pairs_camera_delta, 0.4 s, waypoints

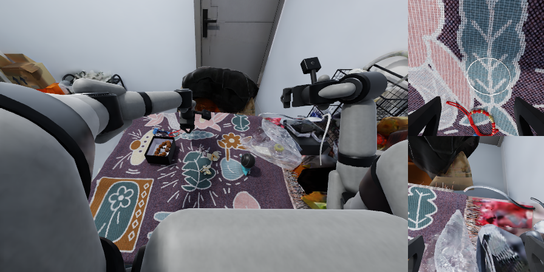R 345 -147 542, 8 -19 98, 99 -12 -10, 89. L -78 -47 733, -2 56 83, 1 83 -56, 64. Base. Camera 551, 0 -70 -72

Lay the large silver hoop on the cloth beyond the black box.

R: position x=+0 y=+0 z=+0 rotation rx=+0.0 ry=+0.0 rz=+0.1 | L: position x=-38 y=-27 z=-66 rotation rx=-5.0 ry=+4.9 rz=-6.3 grip=+1 | base forward=+0 left=+0 turn_left=-0.1
